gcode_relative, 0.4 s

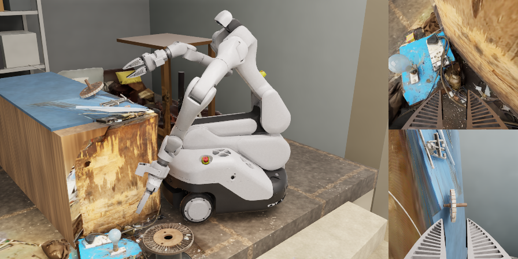R 497 -272 682, 91 25 -34, 33 8 94, 42. L 469 303 162, 47 8 -88, -11 -98 -15, 47. Base. Camera 465 1920 1133, -15 -93 -34, -99 15 0

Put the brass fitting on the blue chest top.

T1 G91 G1 X0.0 Y0.0 Z0.0 A0.0 B0.0 C0.0 S42.8
T2 G91 G1 X2.6 Y0.4 Z-11.6 A0.3 B-0.3 C0.7 S47.7
